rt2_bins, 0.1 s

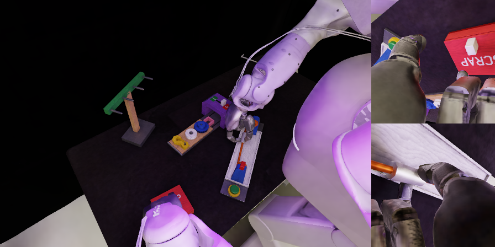R 304 46 49, -47 -24 -85, -81 -26 52, 14, tips -53 -84 193, -47 -102 193, -28 -77 100, -9 -79 93, 10 -87 83. L 208 418 122, -15 -19 -97, 98 11 -17, 60, tips -58 62 199, -56 132 200, -23 75 103, -3 77 97, 16 85 87. Camera 59 525 703, 52 -42 -75, -63 -78 -1

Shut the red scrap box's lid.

0 128 128 126 128 128 128 255 128 128 128 128 128 128 128 128 128 128 128 128 128 128 128 128 128 128 128 128 128 88 128 128 128 128 128 128 128 128 128 128 128 128 128 128 128
